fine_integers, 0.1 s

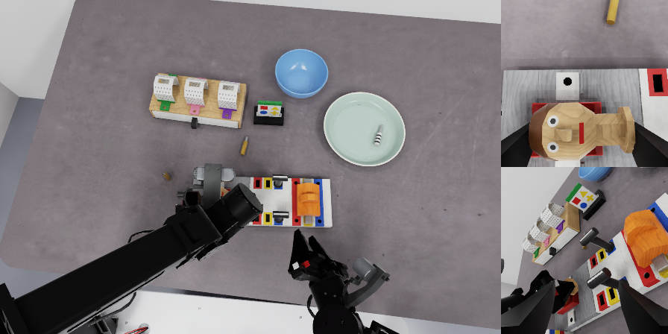R 213 -93 140, 86 35 -37, -8 -62 -78, 52. L 296 78 58, 51 2 -86, 7 -100 1, 70. Camera 144 5 763, 31 3 -95, 9 -100 0
21318,-9323,13992,-20355,6437,-11144,5222,29563,7850,5823,-30188,-1056,-8373,6975

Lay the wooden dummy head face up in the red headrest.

21305,-9322,13970,-20382,6418,-11127,5179,29663,7852,5399,-30187,-1059,-8379,2850
